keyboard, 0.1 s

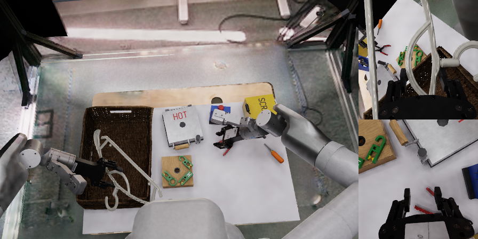R 126 1127 424, -57 81 11, 27 6 96, 38. L -225 1002 251, 84 51 -15, -44 51 -74, 50. Camera 1238, -2 91 41, 100 2 0

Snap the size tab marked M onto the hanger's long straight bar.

R> a6 f2 s8 q4 L> x41
